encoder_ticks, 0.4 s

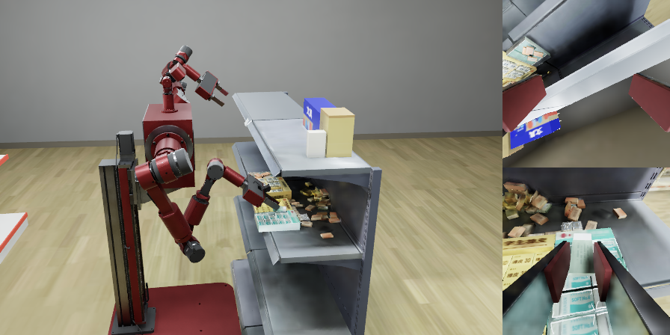R joints 110 -109 -110 -130 -33 100 6, 402 -196 76, 81 -11 -58, -14 -99 -1, 23. L joints -142 7 80 -144 76 -92 -27, 259 497 371, 77 1 -64, 30 88 37, 92. Camera 82 -1767 818, 13 93 -34, 99 -14 0
3298,807,799,567,1671,3184,2115,23,428,2132,2954,407,2911,1006,1743,92

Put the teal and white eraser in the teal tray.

3275,820,811,518,1700,3190,2080,13,425,2127,2954,412,2913,1000,1747,92
